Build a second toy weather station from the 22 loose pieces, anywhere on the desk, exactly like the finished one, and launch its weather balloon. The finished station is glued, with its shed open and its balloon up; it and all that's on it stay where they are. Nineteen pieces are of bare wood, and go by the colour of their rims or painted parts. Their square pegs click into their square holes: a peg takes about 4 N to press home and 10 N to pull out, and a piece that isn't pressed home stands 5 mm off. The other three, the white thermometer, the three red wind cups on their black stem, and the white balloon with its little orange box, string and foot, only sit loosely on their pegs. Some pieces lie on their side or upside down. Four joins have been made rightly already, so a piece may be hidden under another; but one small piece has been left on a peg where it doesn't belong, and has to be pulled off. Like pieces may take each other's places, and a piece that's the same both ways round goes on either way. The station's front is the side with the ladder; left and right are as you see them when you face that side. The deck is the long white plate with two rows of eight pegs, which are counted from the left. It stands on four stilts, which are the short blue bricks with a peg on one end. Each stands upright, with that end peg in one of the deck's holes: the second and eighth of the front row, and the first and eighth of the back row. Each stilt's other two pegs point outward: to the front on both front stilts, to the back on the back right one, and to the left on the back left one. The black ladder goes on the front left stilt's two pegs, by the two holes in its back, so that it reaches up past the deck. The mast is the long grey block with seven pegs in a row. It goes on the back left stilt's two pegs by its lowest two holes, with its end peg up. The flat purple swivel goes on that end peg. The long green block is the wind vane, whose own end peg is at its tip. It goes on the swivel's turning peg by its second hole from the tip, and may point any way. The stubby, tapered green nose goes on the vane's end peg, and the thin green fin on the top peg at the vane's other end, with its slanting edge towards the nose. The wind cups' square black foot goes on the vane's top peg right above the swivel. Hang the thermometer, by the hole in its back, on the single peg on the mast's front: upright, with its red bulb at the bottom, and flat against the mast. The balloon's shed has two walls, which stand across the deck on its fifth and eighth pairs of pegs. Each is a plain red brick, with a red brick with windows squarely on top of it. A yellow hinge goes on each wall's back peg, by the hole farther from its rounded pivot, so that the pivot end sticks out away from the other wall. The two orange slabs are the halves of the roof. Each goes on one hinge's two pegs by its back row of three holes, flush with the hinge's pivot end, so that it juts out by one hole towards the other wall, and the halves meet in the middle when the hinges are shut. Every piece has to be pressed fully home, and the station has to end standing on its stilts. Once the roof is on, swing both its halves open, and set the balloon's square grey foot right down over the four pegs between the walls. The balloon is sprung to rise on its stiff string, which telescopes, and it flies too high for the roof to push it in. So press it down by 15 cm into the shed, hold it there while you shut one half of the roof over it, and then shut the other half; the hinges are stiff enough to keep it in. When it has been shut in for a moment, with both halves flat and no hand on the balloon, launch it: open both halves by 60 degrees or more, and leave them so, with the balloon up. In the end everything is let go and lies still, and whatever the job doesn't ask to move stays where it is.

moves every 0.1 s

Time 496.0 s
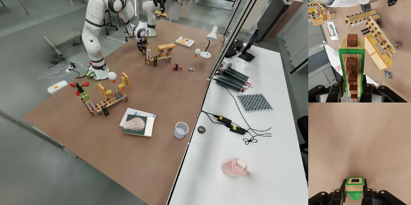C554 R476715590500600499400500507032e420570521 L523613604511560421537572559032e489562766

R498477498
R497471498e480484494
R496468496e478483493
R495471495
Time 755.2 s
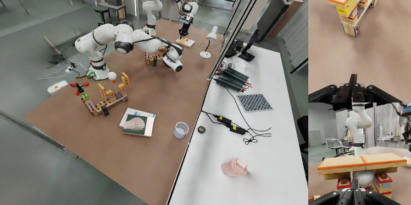C554 R537677548478513597598500522000e450607464 L582677615465583457426504568000e517557697

hold
hold
hold
hold
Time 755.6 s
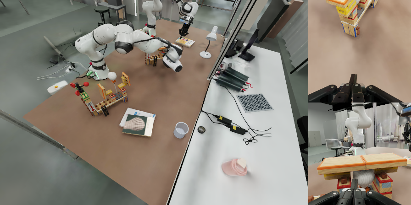C554 R537677548478513597598500522000e450607464 L582677615465583457426504568000e517557697

hold
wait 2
R497499506
R494499511
R492499516
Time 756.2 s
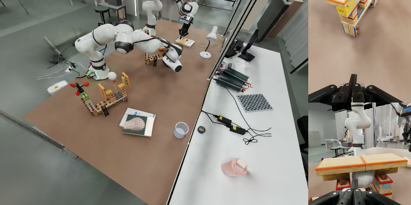C554 R536677550479512597598500521000e450607464 L582677615465583457426504568000e517557697

R490500518
R492498514
R494497509
R494491503
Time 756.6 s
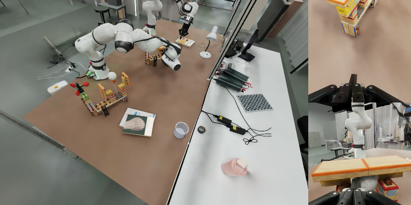C554 R534676554479512597598500521000e450605465 L582677615465583457426504568000e517557697

R493486500
R492483498
R491482496
R489482496
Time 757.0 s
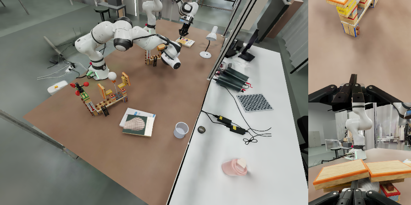C554 R533673554479512597598500521000e448601465 L582677615465583457426504568000e517557697

R489482496
R488482497
R489481497
R488480498
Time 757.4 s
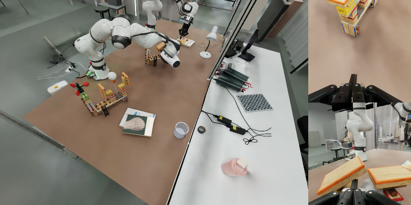C554 R531669553479513597598500521000e446597464 L582677615465583457426504568000e517557697

R487479498
R486479498
R484479496
R482480495
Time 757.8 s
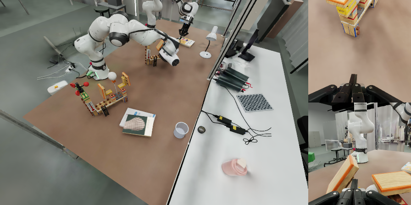C554 R528664552479513597598500521000e443592463 L582677615465583457426504568000e517557697

R481481494
R485485495
R489489496
R503495491
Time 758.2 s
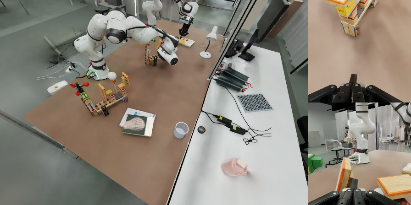C554 R525662551479513597598500521000e440589462 L582677615465583457426504568000e517557697

R515500486
R527509487
R537518490
R536522496
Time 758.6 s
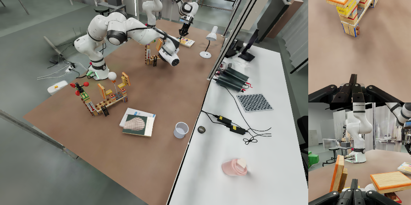C554 R531663547482514597598499518000e442591462 L582677615465583457426504568000e517557697

R534526503501497502500
R532527508500497502500
R523521506499496502500
R521519505499496502500
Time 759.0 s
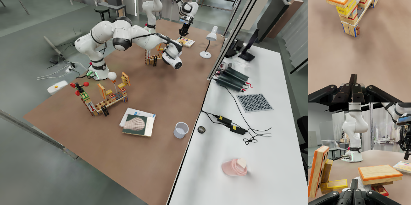C554 R538669550482511598598498518000e448602464 L582677615465583457426504568000e517557697

R519517504498496502500
R519516503498496502500
R514514502497496502500
R512514502497496502500
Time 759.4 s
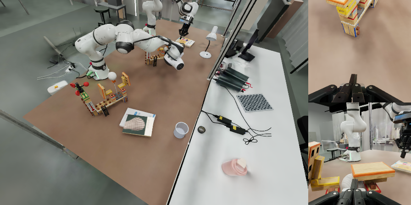C554 R543671551482511598598499518000e451608466 L582677615465583457426504568000e517557697

R510514501497497501500
R509514501497497501500
R509514501497497502500
R509514501497496502500
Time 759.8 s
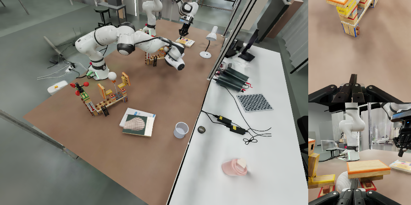C554 R545673552482511598598498518000e452611467 L582677615465583457426504568000e517557697

R509514502497496502500
R507513502497496502500
R505512501497496502500
R502511500497496502500
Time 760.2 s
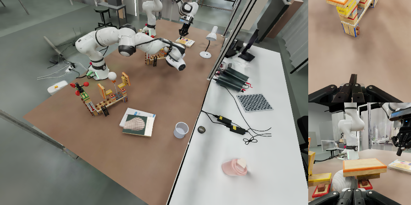C554 R547674553482511598598498518000e454614469 L582677615465583457426504568000e517557697

R501509499497497502500
R500509498497497502500
R499508498497497502500
R499508498497497502500
R499508498497497502500
R499508498497497502500
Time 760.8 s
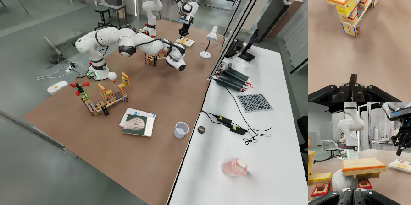C554 R548675553482511598598499518000e454615469 L582677615465583457426504568000e517557697

R499508499497497502500
R500507499498497501500
R501505500
R501503500
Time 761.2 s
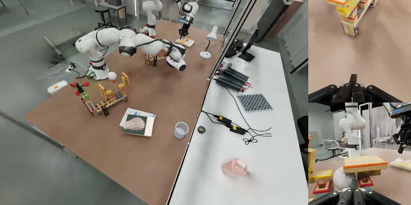C554 R547676552480512597598500520000e454616469 L582677615465583457426504568000e517557697

R501502500
hold
hold
hold
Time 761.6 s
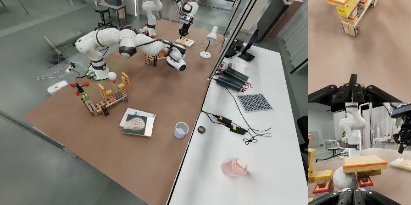C554 R547676552480512597598500520000e454617470 L582677615465583457426504568000e517557697

hold
hold
hold
hold
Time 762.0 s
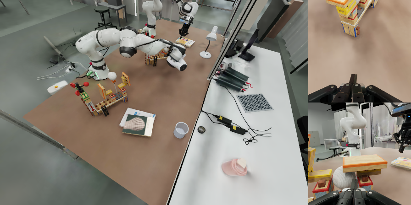C554 R548677553479513597598500521000e455618470 L582677615465583457426504568000e517557697

hold
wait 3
R497500505
R495500510
R493500516
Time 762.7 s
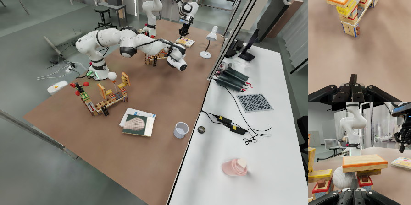C554 R547677553478513597598500522000e455618471 L582677615465583457426504568000e517557697

R491500520
R493498517
R494496513
R499489508
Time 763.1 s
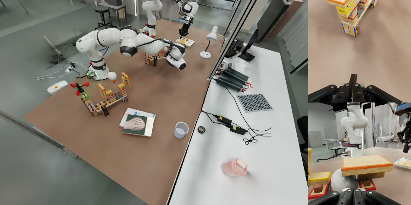C554 R546677558477512597597501523000e455618472 L582677615465583457426504568000e517557697

R502482505
R504479504
R505477504
R507478504
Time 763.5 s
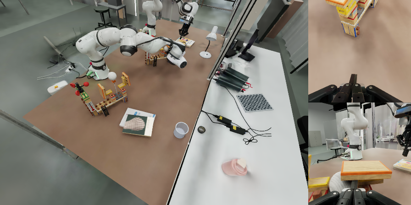C554 R546674559477513596597500523000e455616473 L582677615465583457426504568000e517557697

R508479505
R509478506
R508477507
R509476508
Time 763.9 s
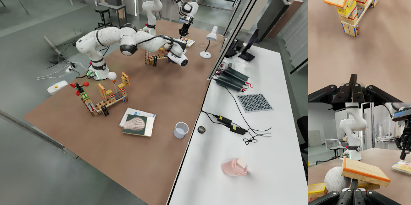C554 R548670559478514597597500522000e455615473 L582677615465583457426504568000e517557697

R509476509
R511476509
R512476509
R514476509
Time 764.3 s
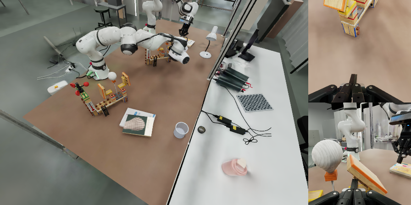C554 R551665561478514597598500522000e455615475 L582677615465583457426504568000e517557697

R516478509
R513484507
R509490505
R506496503
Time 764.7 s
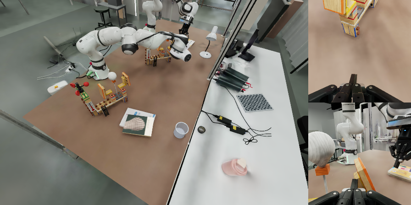C554 R554661563478514597598500522000e456616478 L582677615465583457426504568000e517557697

R504497502
R503497502
R503497502
R503497502
R503497502
R503497503
R502497503
R502497503
R502497502
R502497502
R502497503
R502497503
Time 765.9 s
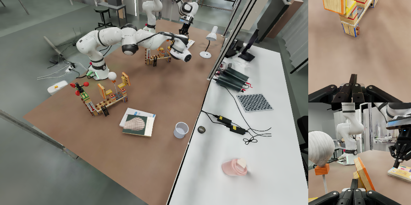C554 R554661563478514597598500522000e456617478 L582677615465583457426504568000e517557697

R503497492 L500500500500500500540
R504496482 L500500500500500500540
R505491472 L500500500500500500540
R505485466 L500500500500500500540
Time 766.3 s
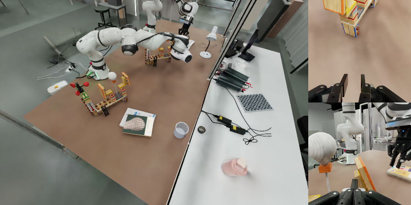C554 R555660558478514597598500522000e456618477 L582677615465583457426504568035e517557697

R505479461501501500540 L500500500500500500540
R505475460500500500540 L500500500500500500540
R504478466500500500540 L500500500500500500535
R504485469500500500540 L500500500500500500522
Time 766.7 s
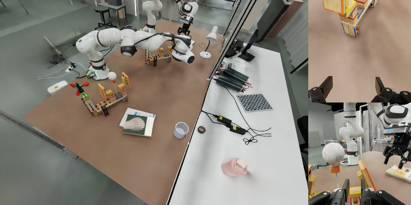C554 R556653546478514597598500522032e455618473 L582677615465583457426504568084e517557697

R504493472500500500540 L500500500500500500509
R503499475501500500540
R504501478501501500539
R504501483502501500527
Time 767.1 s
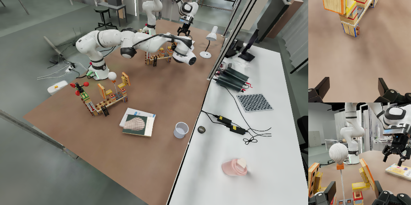C554 R557652539478514597598501522080e455621472 L582677615465583457426504568089e517557697

R503500486501501500516
R502499488
R502499489
R502499489
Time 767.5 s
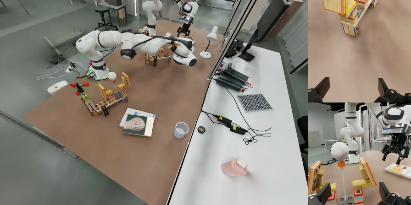C554 R557653535479514597598501521089e456623471 L582677615465583457426504568089e517557697

R502499489
R502500489
R502500492
R502499495e501511502
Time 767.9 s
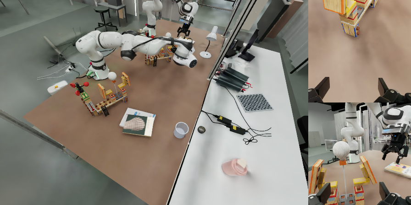C554 R557653532479514597598501521089e456625471 L582677615465583457426504568089e517557697

R502499498e501509503
R502498500
R501498501
R502498502
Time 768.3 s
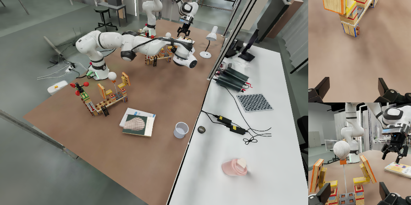C554 R557653532479514597598501521089e456626471 L582677615465583457426504568089e517557697

R501498502e501505502
R501498502
R501498501e501505502
R501498501e501505502
R501498502e501505502
R502497502e501504502
R502497502e501504502
R502497502
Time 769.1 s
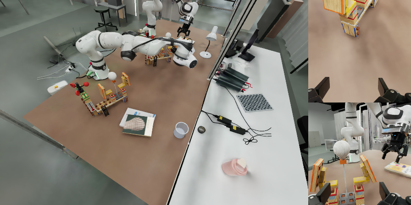C554 R557654532479514597598501521089e456626471 L582677615465583457426504568089e517557697

R501497502
R501497502
R501497502e501504502
R501497502e501504502
R501497502e501504502
R501497502e501504502
R502496502e501504502
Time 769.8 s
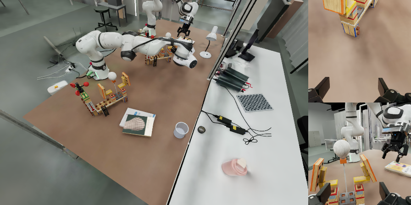C554 R557654531479515597598501521089e456626471 L582677615465583457426504568089e517557697

R502495502e501504502
R502495502
R502496502
R502496502
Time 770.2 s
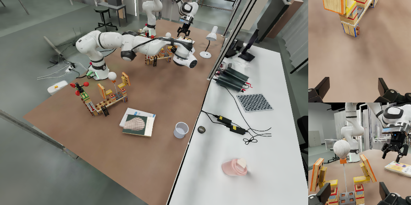C554 R557654531479515597598501521089e456626471 L582677615465583457426504568089e517557697

R502496502
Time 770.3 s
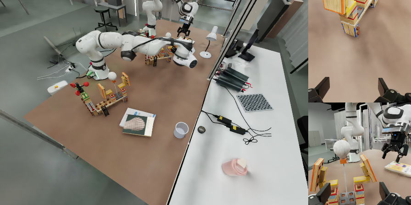C554 R557654531479515597598501521089e456626471 L582677615465583457426504568089e517557697

done
